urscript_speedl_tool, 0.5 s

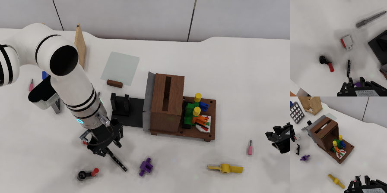R 269 601 222, -27 88 39, 82 0 57, 17. L -75 686 220, 20 97 -15, 66 -2 75, 22. Camera 776, 0 89 46, 100 0 0

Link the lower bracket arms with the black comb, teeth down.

speedl(in_tool([0.000, 0.000, 0.000, 0.00, 0.00, 0.00]), a=5) # right
rq_move(187) # right
speedl(in_tool([0.011, -0.009, 0.038, 0.03, -0.01, 0.07]), a=5) # left
rq_move(165) # left
